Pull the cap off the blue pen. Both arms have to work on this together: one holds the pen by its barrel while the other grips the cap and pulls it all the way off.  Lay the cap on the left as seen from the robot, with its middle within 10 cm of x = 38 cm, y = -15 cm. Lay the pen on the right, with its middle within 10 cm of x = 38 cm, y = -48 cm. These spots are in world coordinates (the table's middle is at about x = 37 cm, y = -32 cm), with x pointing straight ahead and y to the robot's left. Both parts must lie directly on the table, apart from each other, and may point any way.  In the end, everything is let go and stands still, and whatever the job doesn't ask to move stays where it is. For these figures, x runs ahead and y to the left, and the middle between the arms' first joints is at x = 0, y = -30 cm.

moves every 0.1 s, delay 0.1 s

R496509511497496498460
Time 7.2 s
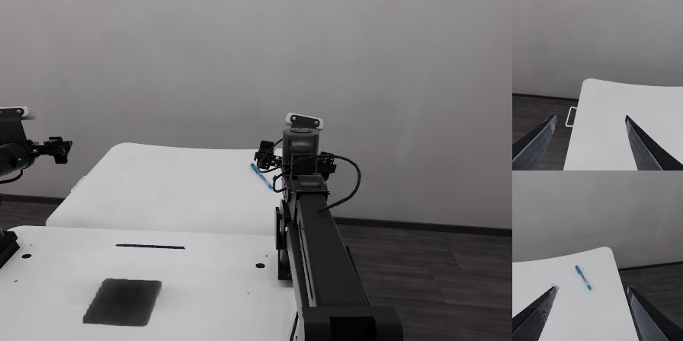C535 R521590404506528596598515489088 L373589414507525596600492495088

R491518523494492497460
R491510520498493497466
R491504523501492497485
R491511526498490496495
R489513529497488496500
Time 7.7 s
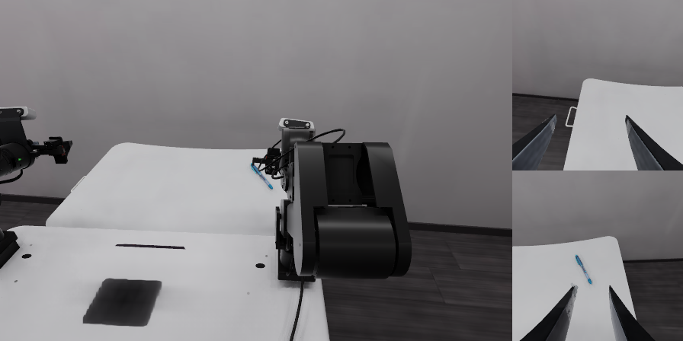C535 R518600412498542591599510497039 L373589414507525596600492495088

R489510531498488495500
R488513531497487495500
R490514525496489495500
R490516524495488495500
R490522524492486495500
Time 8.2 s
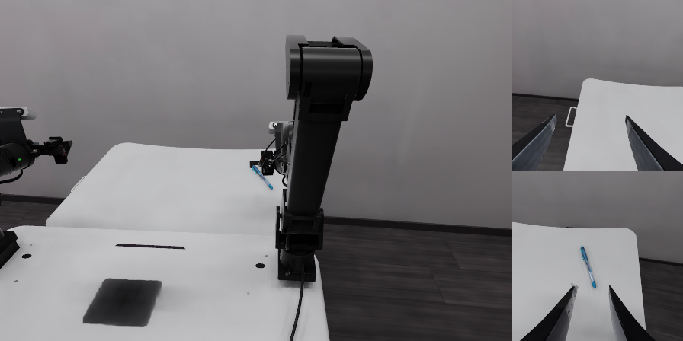C535 R514610424485552584599504515039 L373589414507525596600492495088

R491518518494488496500
R493518512493489496500
R494519511493490496500
R494518510493491496500
R494515507494492497500
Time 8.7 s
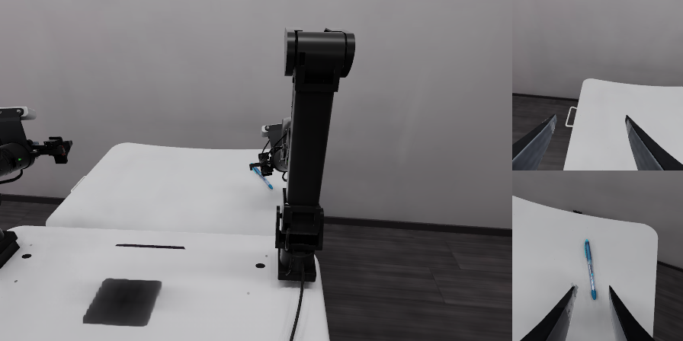C535 R510619433476563574595500531039 L373589414507525596600492495088

R495512505495493498500
R496511503495494499500
R496509502496495499500
R497508501496495499500
R497507501496495499500
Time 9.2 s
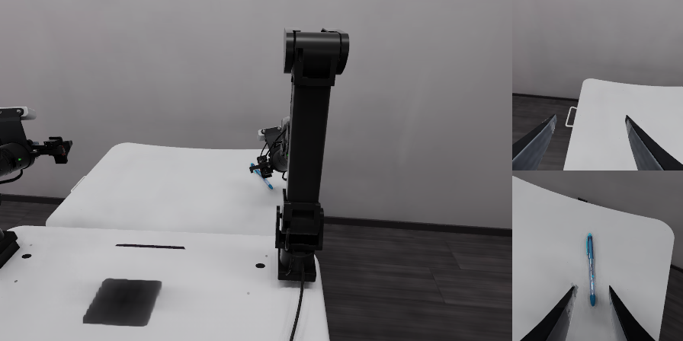C535 R509624436472569567592499539039 L373589414507525596600492495088

R497507501496495499500
R497507501497496499500
R497505500498497500500
R498502499
R498501499
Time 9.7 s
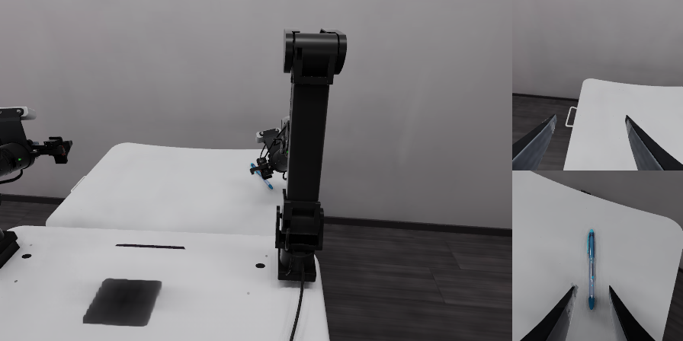C535 R509626437471572563590499543039 L373589414507525596600492495088

R498500498
R498500498
R498500499
hold
hold
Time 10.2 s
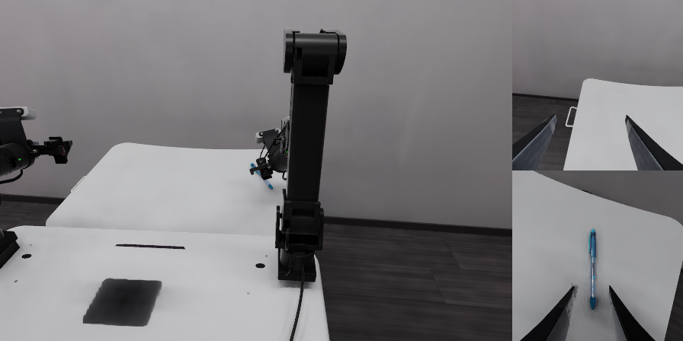C535 R508626437470572562590500544039 L373589414507525596600492495088

hold
hold
R499514504 L507502504499504501460
R497529507 L515505508498507502460
R497526507 L515500509501507502466
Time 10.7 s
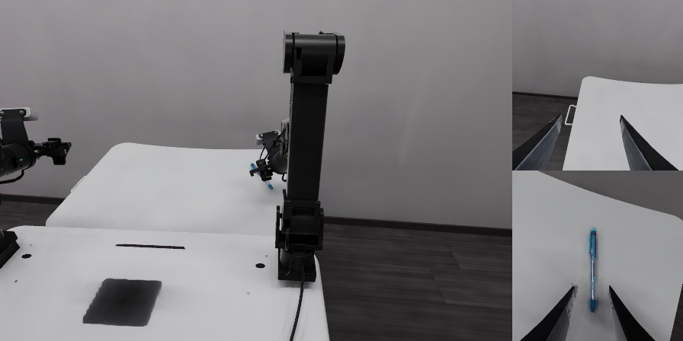C535 R508628437469572562590500544039 L373590414508528596600493494074

R498515507502500500493 L520499512502510503485
R500510508503501500493 L526502516501513504495
R500510504501501500491 L532502518501517504500
R500507502501501500494 L532497519502517504500
R500503502501501500469 L532495519503517504500
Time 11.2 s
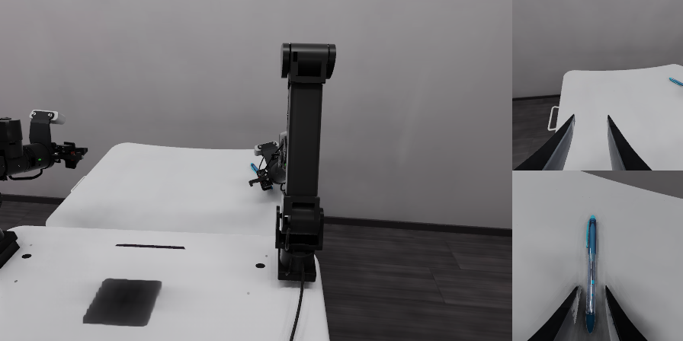C535 R507638439469572562589500545029 L385597419525537589596497474041

R500502500500501500471 L532496518503517504500
R501502499499501500486 L531498517502517505500
R501502499499501499490 L530499516501517505500
R501502499499501499490 L530502515500517504500
R501502498499501499490 L530504513499517504500
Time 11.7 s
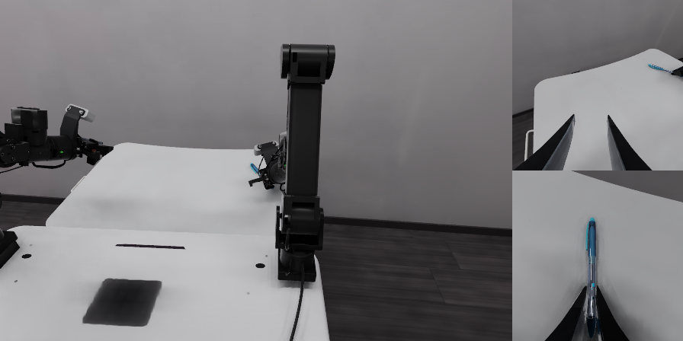C535 R507638440468571562589500545010 L399599427545542579586503450041

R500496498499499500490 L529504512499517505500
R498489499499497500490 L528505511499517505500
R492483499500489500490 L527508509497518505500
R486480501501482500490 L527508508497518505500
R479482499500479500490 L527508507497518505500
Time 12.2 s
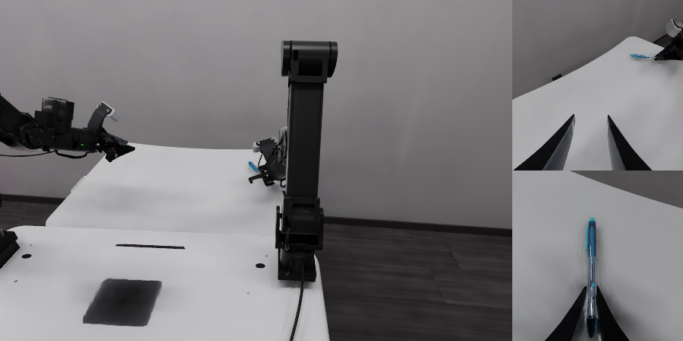C535 R505634440464572559586500552010 L412603433560549563570506429041

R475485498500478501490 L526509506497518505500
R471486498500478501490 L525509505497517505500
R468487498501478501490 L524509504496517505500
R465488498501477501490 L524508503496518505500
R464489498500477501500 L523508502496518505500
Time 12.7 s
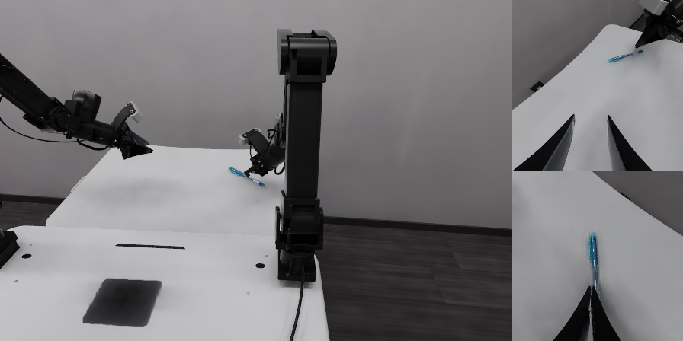C535 R494628440447572544565500576000 L423607438569557544549507413041

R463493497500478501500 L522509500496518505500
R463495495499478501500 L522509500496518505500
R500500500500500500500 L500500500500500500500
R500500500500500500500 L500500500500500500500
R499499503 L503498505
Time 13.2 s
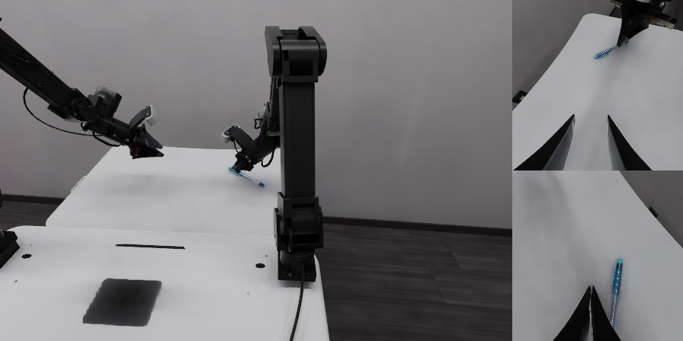C535 R483627440439573531546501589000 L429611439572564529533505406041

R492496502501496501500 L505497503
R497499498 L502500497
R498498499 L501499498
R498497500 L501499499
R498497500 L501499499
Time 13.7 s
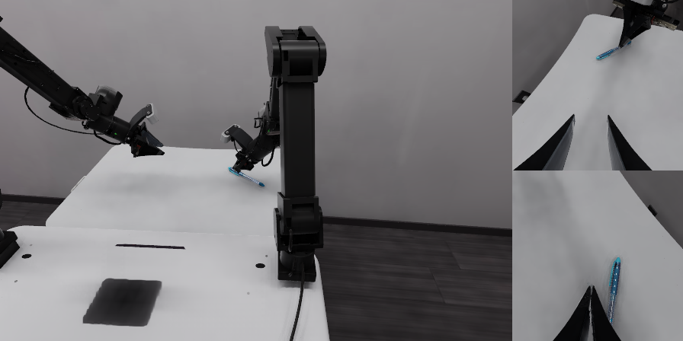C535 R482626440439573530545500589000 L430610440572564529533506406041

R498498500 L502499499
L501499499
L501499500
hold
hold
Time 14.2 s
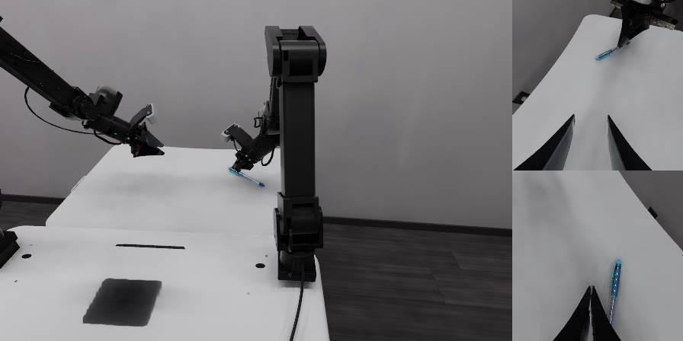C535 R482626440438573530544501590000 L430610440572563528532506405041

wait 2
R511501500500504500540
R522502499500507501539
R531506499501512501528
R533509501501515502508
R521506502501510501500
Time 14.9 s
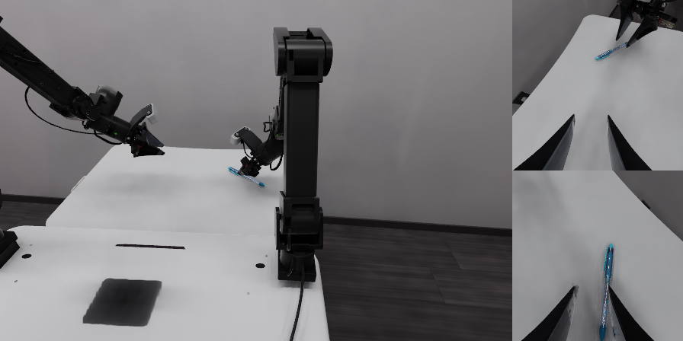C535 R490628439441572536553502585038 L430610440572563528532505405041

R513512504501507501500
R509522501501506500500
R507525499500505500494
R504519502500503500494
R502512504501502499491
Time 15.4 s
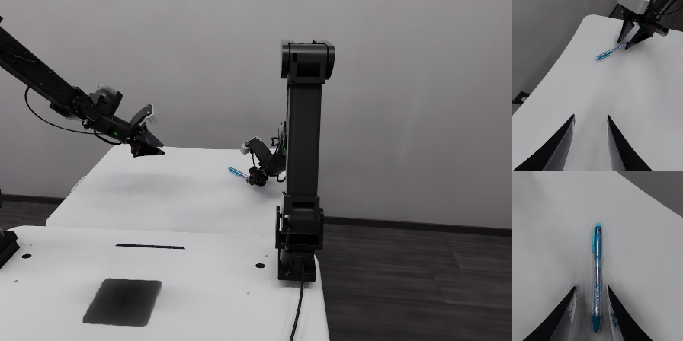C535 R496636439443571541561502579035 L430610440572563528532505405041

R502508502501502499494
R502504502501502499469
R502504500500501499472
R502504499499501499486
R502503499499501499491
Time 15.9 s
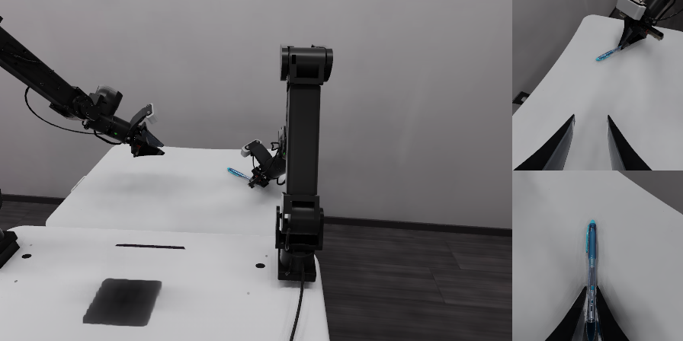C535 R496638440443570543561501579009 L430610440572563528532505405041

R502503499499501499491
R502504499499501499491
R502503499
R502503499
R502503499 L503501500499502501500
R502503499 L507502500499504501500
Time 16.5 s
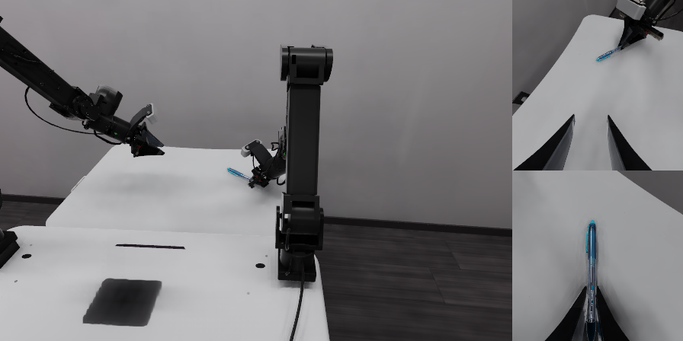C535 R496638440443570543561501579009 L430610440572563528532505405041

R500495499499499499491 L510504498498507502500
R498487499499497499491 L511505497498509502500
R490479498499490499491 L511505497498509502500
R480472500501483501491 L510505497498509502500
R468472499502479502491 L510505497498509502500
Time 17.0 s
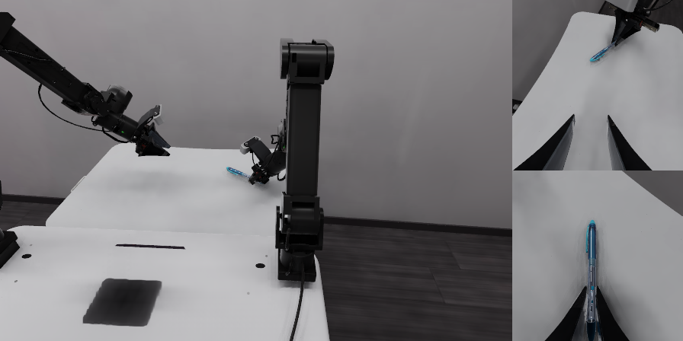C535 R495635440443573538556502583009 L435612441573566518521504402041

R462476496501479503491 L510505497497509502500
R472484495500486503491 L506503497498506502500
R472486496501487503491 L505503496498506502500
R467487498501484502491 L506503497498507502500
R469488499501486503491 L506503497498506501500
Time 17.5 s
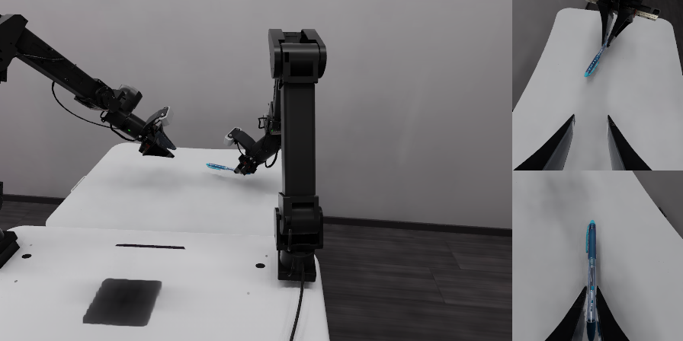C535 R482628440435573523534501594009 L438613441572569508510502401041

R472491496500487503491 L505503496498505501500
R475493497500488503491 L505503496498505501500
R474492498500488503491 L505502496499505501500
R478492497500490503491 L504502496499504501500
R486493497500494503491 L502501497499503500500
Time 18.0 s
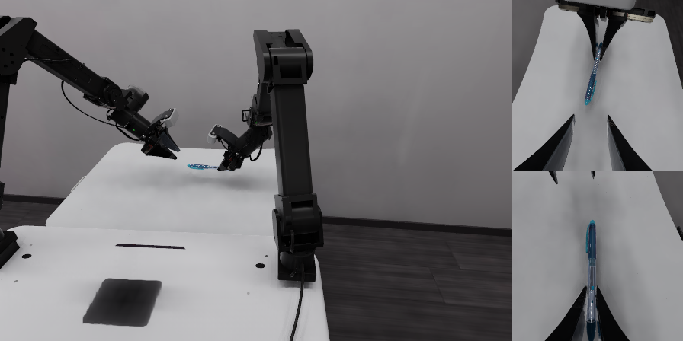C535 R470626440432573510516501599009 L440615440571570502502500400041

R488493497500494504491 L502501498499503500500
R488493499500494504491 L502501498
R487493498500493504491 L502501498498502501500
R487493498500494503491 L502501497498503501500
R487493498500494503491 L503501497499503500500
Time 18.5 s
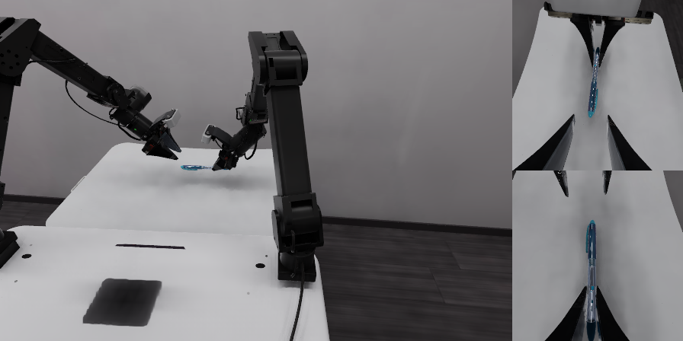C535 R466626439432573505508502600009 L441615441571571499499499400041

R487493498500494503491 L503501496
R489493498500495503491 L502500497499502500500
R492493498500496504491 L502500498
R495493498500498504491 L501500497
R496493498500499504491 L501500497
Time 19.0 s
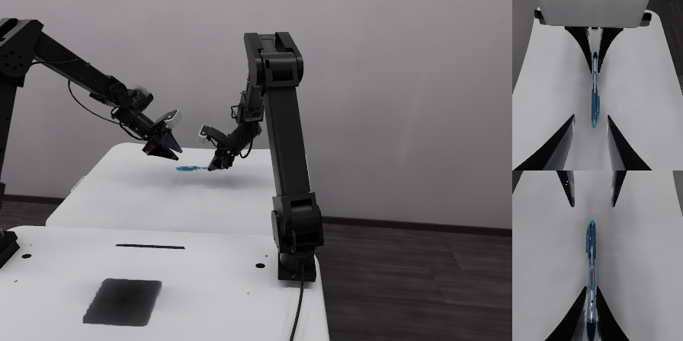C535 R463626439431573501503502600009 L441616440570571497497499400041

R496493499500499503491 L501500498
R495492500500499503491
R497493501
R498495500
R499497500
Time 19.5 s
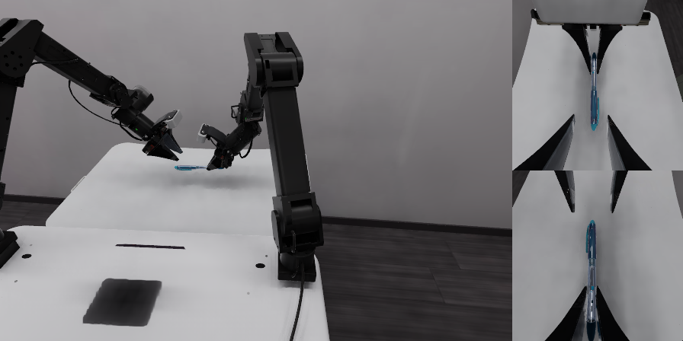C535 R462625439430571500502502600009 L442616440570571496496498400041

R499498500
hold
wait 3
L504514497
L508528494
L507527494
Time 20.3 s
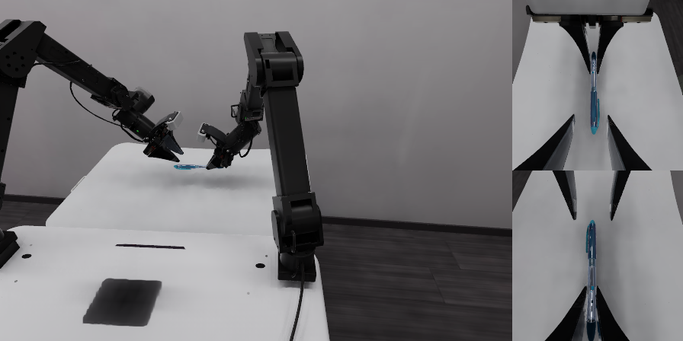C535 R462625439430571500502502600009 L442617440571571496496499400041

L505518498
L503513503
L501512502501498501491
L499510501500498501491
L498505502501499501464
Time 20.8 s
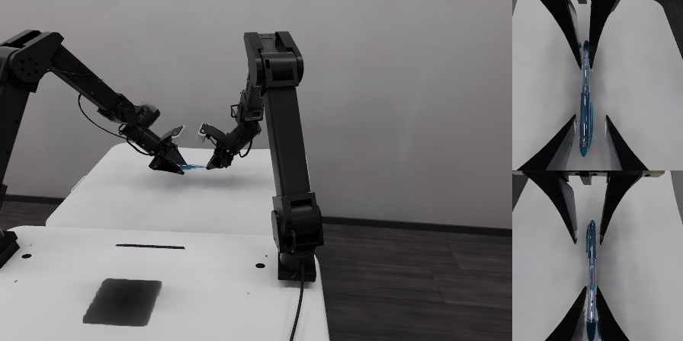C535 R462625439430571500502502600009 L445627437571570495495498400035

L498503502501499501467
L498502502500499501482
L499502501500499501486
R501500502 L499502500500499501486
L499502500500499501486
R504500501 L495502500
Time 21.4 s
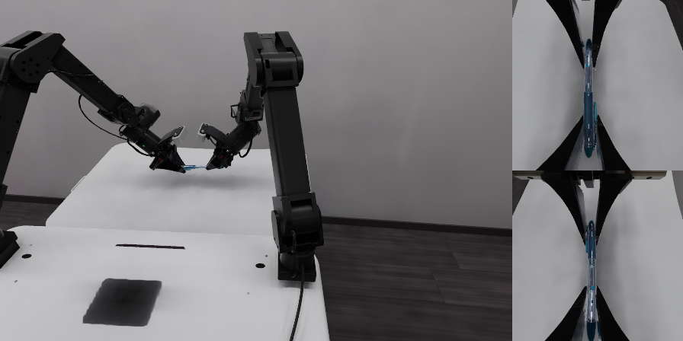C535 R462625438430571499502503600009 L445627437571570495495498400015

R507500501 L492502501
R513500501 L485502500
R521500501 L478502501
R532502501 L467504502500498504490
R536503500 L463502502
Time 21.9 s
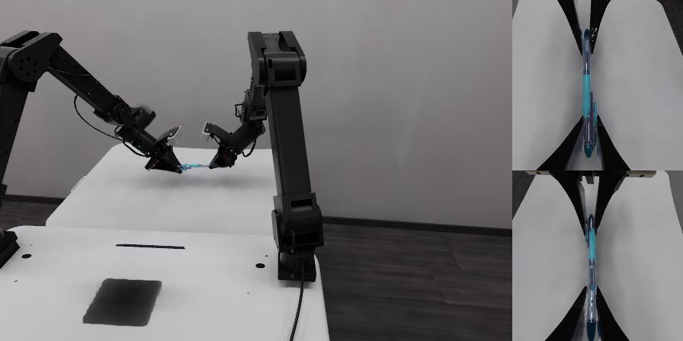C535 R466624439428570500502501600009 L440628437571570495496497400015

R536505495 L465498504
R536505493 L464498505
R525503494 L476497502
R523506495 L477499501
R527510495 L473500501500502498490
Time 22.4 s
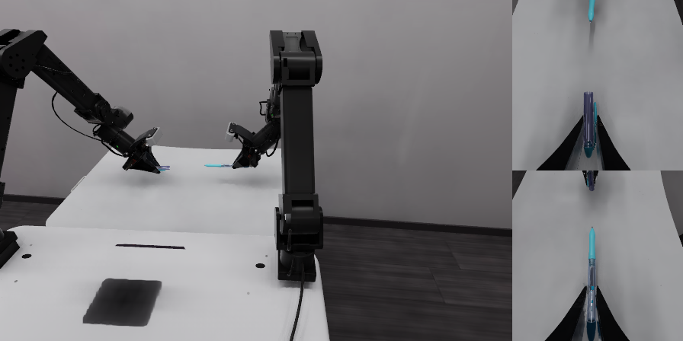C535 R482625440430571502503500600009 L424629439569572497498498400015

R523510494 L477500502
R522516493 L477507501
R521521494 L475513500
R517518494 L479510501
R511519494 L488512501
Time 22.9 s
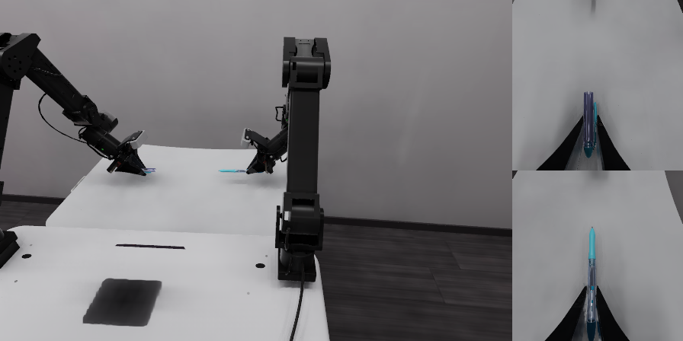C535 R494630440429571502502500600009 L411633441570572496498497400015

R505522495 L493516500
R503521494 L494515499
R501515495 L497509501
R500509496 L501504501
R499508495 L500504500
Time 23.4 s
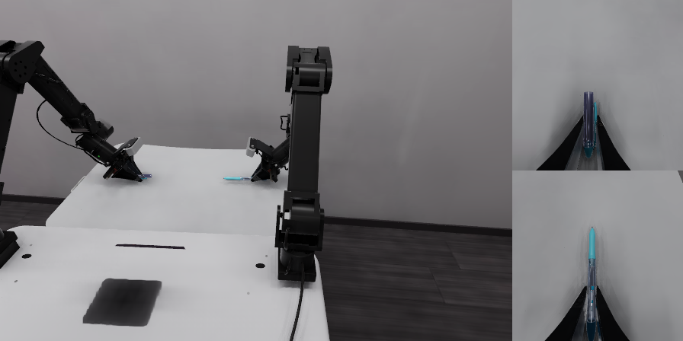C535 R496637440429571501502500600009 L409638441571570496497498400015

R499506494498499501526 L499504499501500501526
R500504494498499501526 L499504499500500501526
R499503495497500501518 L498504500500500502519
R499503495 L497504500
R499504495 L497504499
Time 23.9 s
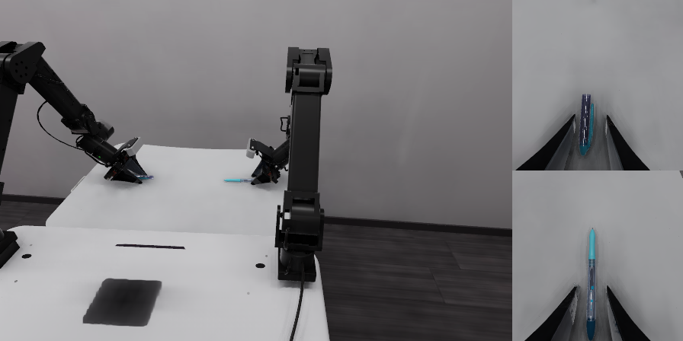C535 R496638440429571501501499600034 L409638441572569496496498400039

R499503495 L496504500
R500501497 L497504500
R502491497499500500518 L496494500500500502514
R503481498499500500518 L495484500500500502514
R507466500500500499509 L491468500500500501508
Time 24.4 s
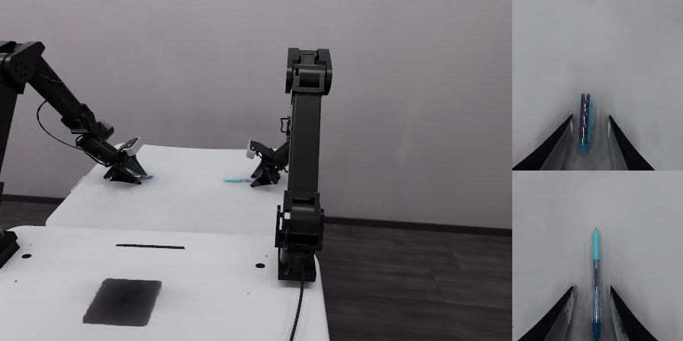C535 R496637438428570499501503600046 L408638441570571496496498400048

R511456502 L492452501
R514456501 L492448501500501496500
R515460499 L492451500500501496500
R509476498 L497468497499501496500
R504490498 L502483497499500496500
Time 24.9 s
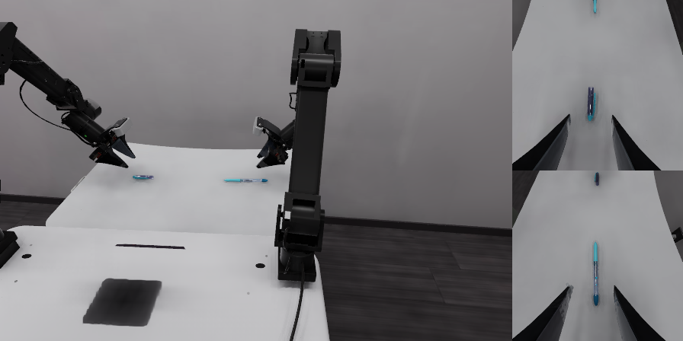C535 R501619439428570500502502600051 L402622442568573496497498400052

R501499498 L504491498500500495500
L505491500500500495500
L505490501501500495500
L505490501501500495500
L505491501501500496500
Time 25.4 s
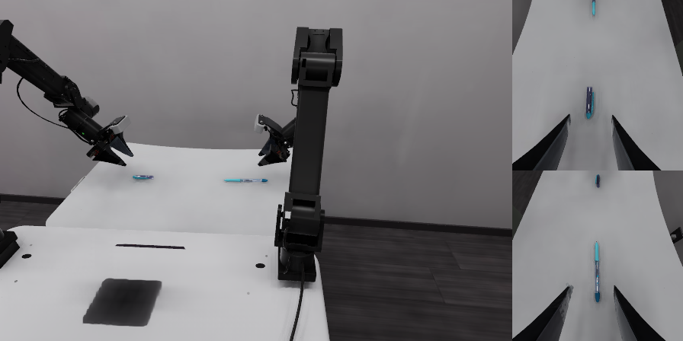C535 R502618438428570500502503600051 L402620441568573496496498400052

L504494500
L502497500
hold
hold
hold
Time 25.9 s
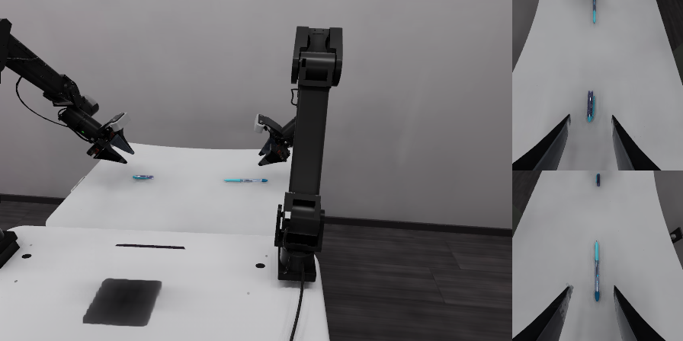C535 R502618438429570500502502600051 L403619442570571497496499400052

hold
hold
hold
hold
hold
